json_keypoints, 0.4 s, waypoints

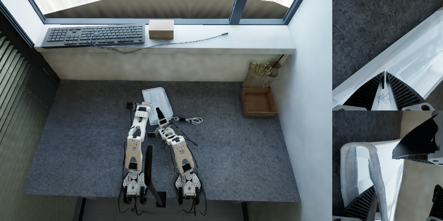R 308 23 39, 89 40 -22, 20 9 98, 52. L 348 70 47, 53 -8 -84, 82 -19 53, 0. Camera -154 -37 927, 48 2 -88, 1 -100 -2
{"right": {"points": [201.6, -24.8, 65.2, 301.2, 20.1, 3.7, 315.4, 26.8, 74.4]}, "left": {"points": [284.2, 79.5, 147.9, 356.0, 68.4, 51.9, 339.5, 72.1, 41.2]}}

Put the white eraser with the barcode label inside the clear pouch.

{"right": {"points": [160.9, -39.7, 71.3, 256.8, 3.3, 3.2, 275.1, 11.6, 72.1]}, "left": {"points": [284.7, 76.5, 149.0, 356.3, 65.4, 52.8, 339.8, 69.2, 42.1]}}
